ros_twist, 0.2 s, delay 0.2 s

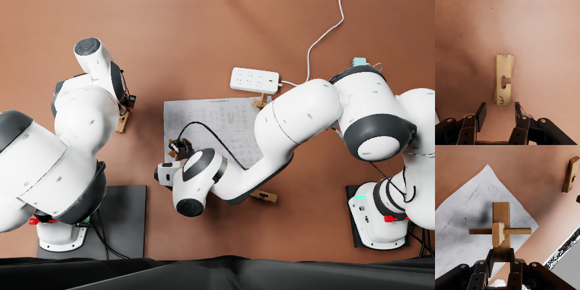R 195 124 82, 73 10 -68, 43 70 57, 27. L 345 362 64, -1 1 -100, 22 98 0, 46. Camera -165 29 1102, 33 -1 -94, -1 -100 1

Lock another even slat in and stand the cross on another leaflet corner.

right_twist: {linear: {x: 0.000, y: 0.001, z: -0.003}, angular: {x: 0.00, y: 0.00, z: 0.00}}
right_gripper: {position: 0.000}
left_twist: {linear: {x: -0.002, y: 0.003, z: -0.001}, angular: {x: 0.00, y: 0.00, z: 0.00}}
left_gripper: {position: 0.046}
